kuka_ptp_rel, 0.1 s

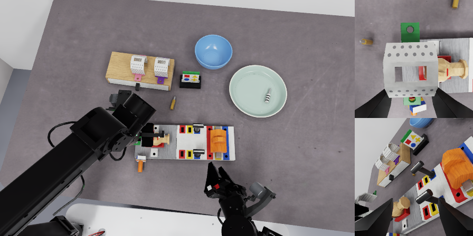R joints 67 53 22 3 42 76, 213 -93 140, 86 35 -37, -8 -62 -78, 52. L joints -35 93 79 -65 -8 -36, 288 135 133, 24 0 -97, 4 -100 1, 43. Camera 144 5 763, 31 3 -95, 9 -100 0

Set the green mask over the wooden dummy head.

R: GRIP(51.8)
L: PTP_REL {A1 -1.92, A2 0.90, A3 0.29, A4 0.64, A5 -0.45, A6 -1.64}
L: GRIP(0.0)
